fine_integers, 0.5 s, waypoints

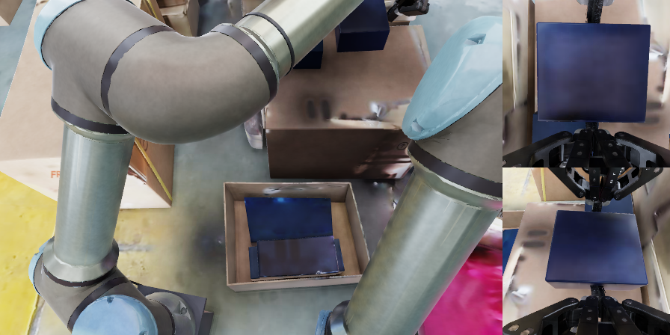R 758 -159 491, -2 47 -88, 99 15 5, 2. L 737 -25 494, 0 -1 -100, -99 -15 1, 0. Camera 81 -4 1058, 39 16 -91, 18 -98 -9
75812,-15909,49069,-17912,-21068,-5007,184,73733,-2536,49409,23743,-20369,87,2

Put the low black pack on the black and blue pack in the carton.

63512,-9066,48571,-17472,-21273,-5027,210,61232,3227,49042,23980,-19973,193,0
